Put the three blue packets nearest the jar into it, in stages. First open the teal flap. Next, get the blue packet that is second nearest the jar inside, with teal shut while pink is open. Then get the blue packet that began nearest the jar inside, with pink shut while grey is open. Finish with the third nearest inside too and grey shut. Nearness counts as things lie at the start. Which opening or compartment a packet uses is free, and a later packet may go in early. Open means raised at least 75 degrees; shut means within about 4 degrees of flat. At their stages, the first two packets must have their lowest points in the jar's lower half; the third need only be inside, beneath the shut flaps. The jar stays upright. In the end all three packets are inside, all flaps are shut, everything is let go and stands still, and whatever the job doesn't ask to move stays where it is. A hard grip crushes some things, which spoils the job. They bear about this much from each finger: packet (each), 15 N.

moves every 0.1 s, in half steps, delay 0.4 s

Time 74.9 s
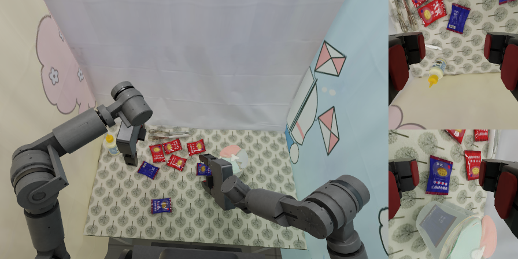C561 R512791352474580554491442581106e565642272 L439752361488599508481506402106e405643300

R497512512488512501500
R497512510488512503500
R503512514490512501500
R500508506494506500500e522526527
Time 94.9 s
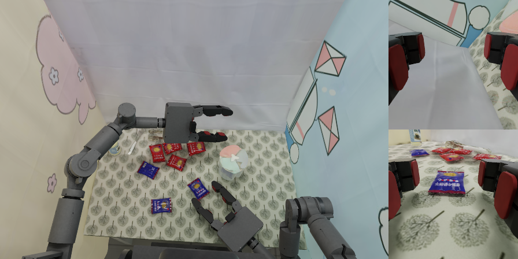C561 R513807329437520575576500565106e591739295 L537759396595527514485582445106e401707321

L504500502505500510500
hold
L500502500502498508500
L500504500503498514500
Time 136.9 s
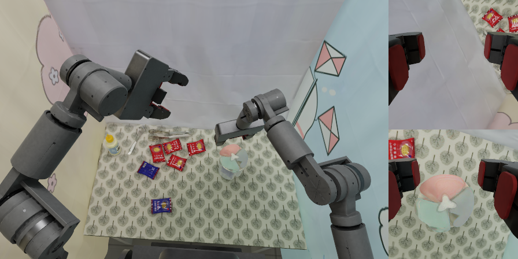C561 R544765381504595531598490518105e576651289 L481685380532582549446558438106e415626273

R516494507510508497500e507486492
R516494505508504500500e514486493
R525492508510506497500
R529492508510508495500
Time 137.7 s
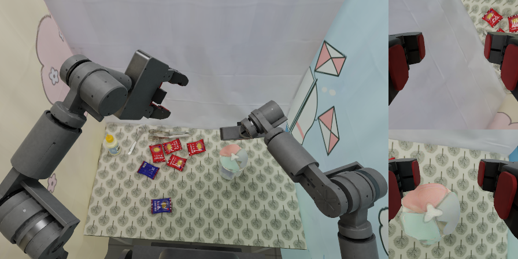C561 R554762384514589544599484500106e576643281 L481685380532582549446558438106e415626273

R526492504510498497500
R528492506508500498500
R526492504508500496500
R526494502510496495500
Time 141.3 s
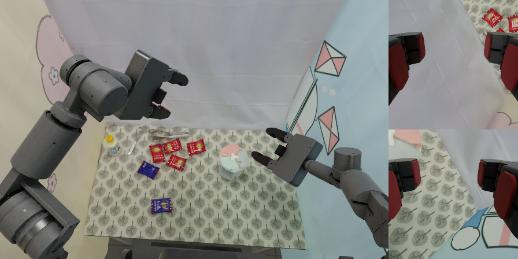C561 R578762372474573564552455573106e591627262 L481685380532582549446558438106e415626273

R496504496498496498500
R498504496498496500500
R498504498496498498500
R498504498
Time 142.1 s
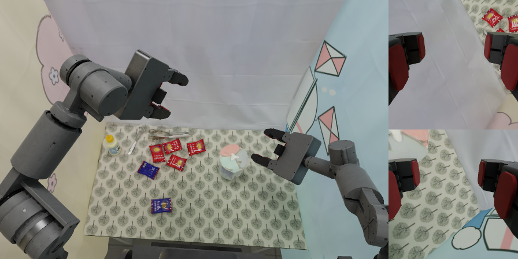C561 R577763371473576559547457577105e588629264 L481685380532582549446558438106e415626273

R498504498
R498504498496500496500e498500498
R500504498492502497500e492502498
R498504498492502497500
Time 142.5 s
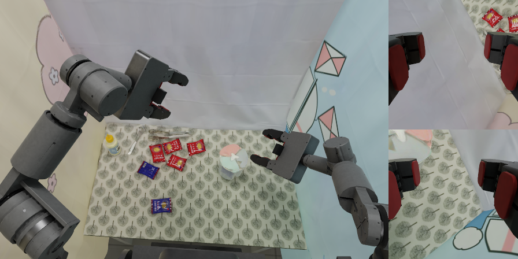C561 R576764370473578556546459579106e585629264 L481685380532582549446558438106e415626273

R498504498
hold
hold
hold
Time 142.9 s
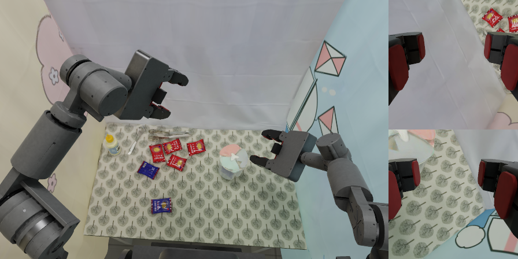C561 R576765370475581553546462580106e583630264 L481685380532582549446558438106e415626273

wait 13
R502512500
R502524502
R502528504
R502528504
R502528502e531502520
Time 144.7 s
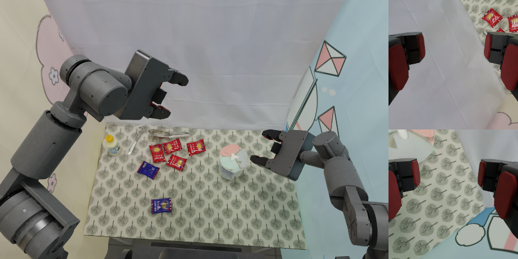C561 R576766370476582552545462581106e581631265 L481685380532582549446558438106e415626273

R500522502e529500514
R496518502
R494510502
R490504501
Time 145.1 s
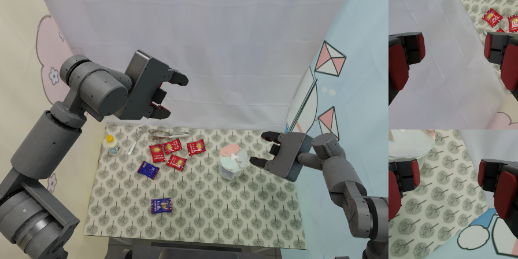C561 R576771370476582552545462581106e584632268 L481685380532582549446558438106e415626273

R486498501
R482498501
R486498503
R488498503
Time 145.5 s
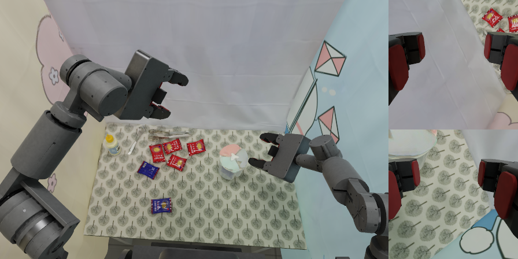C561 R575774371476582552545462581106e587632270 L481685380532582549446558438106e415626273

R492492500e506496496
R494488500e508492494
R496484502
R494484502
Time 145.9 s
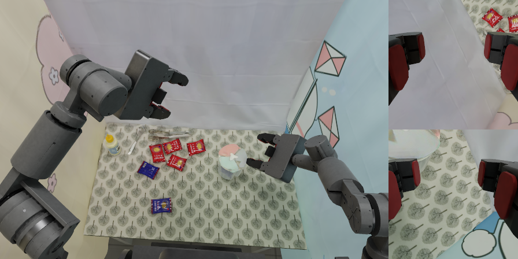C561 R572775370476582551545463581106e585633270 L481685380532582549446558438106e415626273

R490480503
R486480501
R482482501
R478482503e493494488
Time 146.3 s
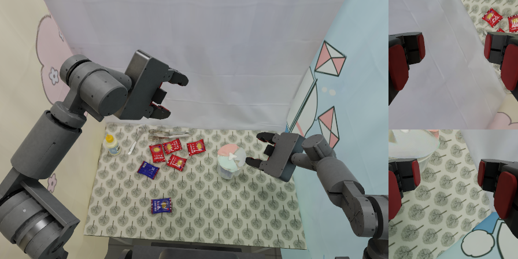C561 R571772371476582552546463581106e584632268 L481685380532582549446558438106e415626273

R478486503e497494490
R480490503
R480490501
R480490501
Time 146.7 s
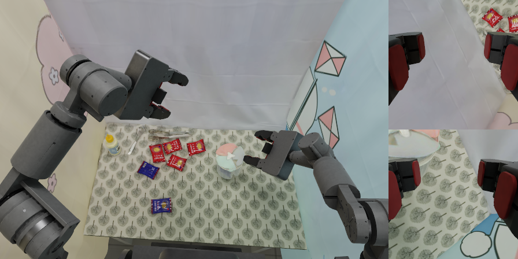C561 R568769371476582551545463581106e580631266 L481685380532582549446558438106e415626273

R478492503
R476494503e500498496
R498486500e518490495
R520478497
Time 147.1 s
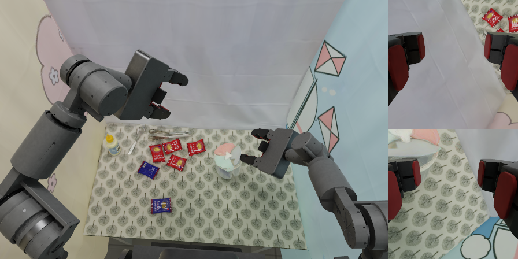C561 R563766371476582552546463581105e578631264 L481685380532582549446558438106e415626273

R534456498
R536436498
R522458501
R506488500
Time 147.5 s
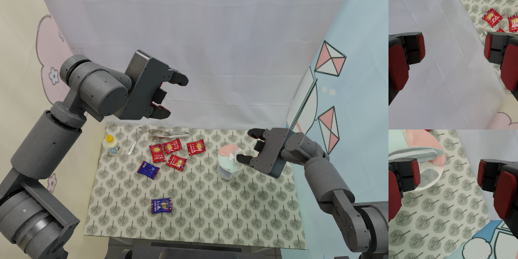C561 R561764371476582551545463581106e578630262 L481685380532582549446558438106e415626273

hold
hold
hold
hold
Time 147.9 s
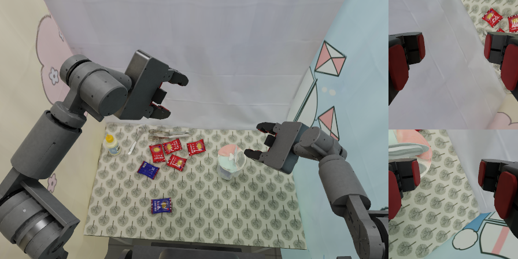C561 R567754372476582552545462580106e581627258 L481685380532582549446558438106e415626273

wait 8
R495496490500500504500
R493490478502500506500
R492488474502502506500
R491486479502502506500
R493490482502502506500
R489492483500502506500e521490485
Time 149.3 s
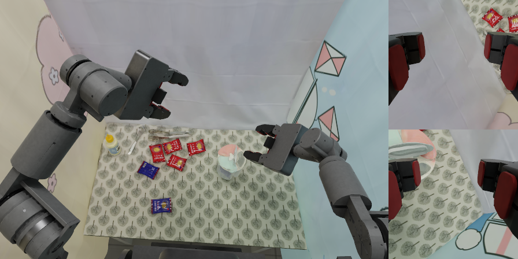C561 R566755369475582552546463581106e581627257 L481685380532582549446558438106e415626273

R485492481498502506500
R483492479498500506500
R483494479498500508500
R483494483498502506500
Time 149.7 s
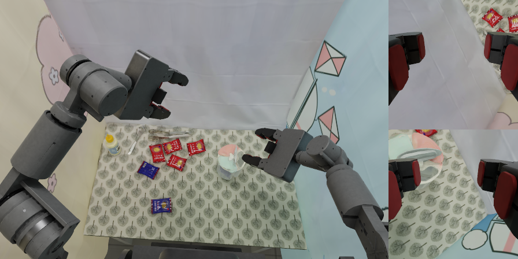C561 R564753365472580553548464580105e584624252 L481685380532582549446558438106e415626273

R483494483496502506500
R481496481496502506500
R479496479496502506500
R479494481497500508500
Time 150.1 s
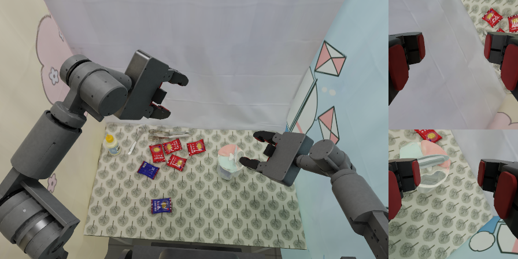C561 R561751361469579552551468580106e587623249 L481685380532582549446558438106e415626273

R481494483496500506500
R481496483496502506500
R481498481496502506500
R479498481496500506500
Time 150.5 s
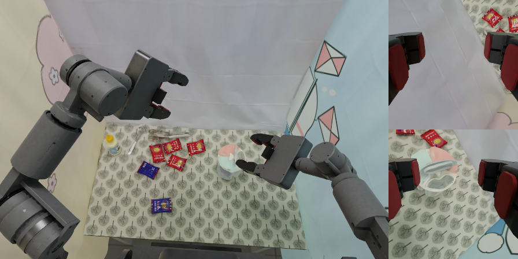C561 R557750357466579551553472580106e587622246 L481685380532582549446558438106e415626273

R477498481496500506500
R479498483496502506500
R479500483496502506500
R479500483496500506500
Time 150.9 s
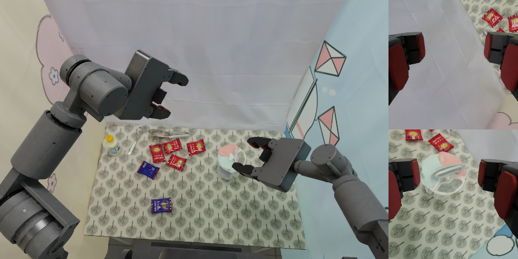C561 R553750353462579549555477580105e588622245 L481685380532582549446558438106e415626273

R477500483494500506500
R479500483494502506500
R479500483496502506500
R479502485496500506500
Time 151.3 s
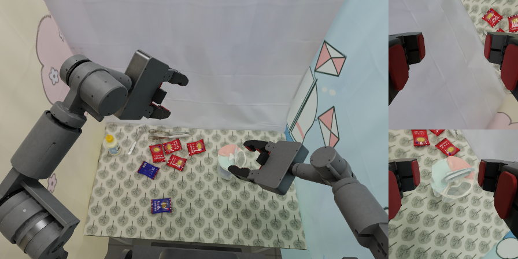C561 R548750349459578547556481580106e588621243 L481685380532582549446558438106e415626273

R477504485496500506500
R477502485496500506500
R475502484494500506500
R477502485494500504500
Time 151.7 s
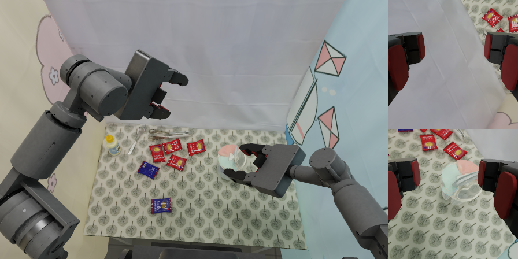C561 R543749346456578544558487581106e588621243 L481685380532582549446558438106e415626273

R479506485496500504500
R477506487496500506500
R477506487494500506500
R477506485494500504500e492502504
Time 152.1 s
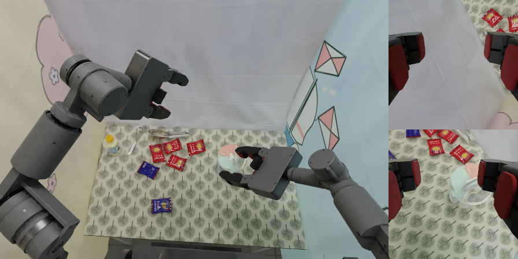C561 R539750342452577542558492581106e589621243 L481685380532582549446558438106e415626273

R479506487496502504500e490502503
R479508487496500504500
R477510487496500504500
R477510487496500504500
